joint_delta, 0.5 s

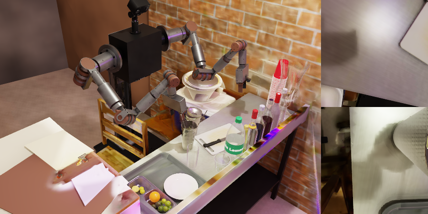R joints -32 80 53 -95 53 118 -22, 536 -100 205, 8 20 -98, 100 -3 8, 72. L joints -141 -105 78 -101 21 135 -14, 655 379 235, 22 -9 -97, 29 -94 15, 72. Torso joints 581. Base. Camera 1536 -1212 1283, -59 58 -56, 70 72 0

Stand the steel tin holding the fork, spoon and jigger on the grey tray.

B525501500
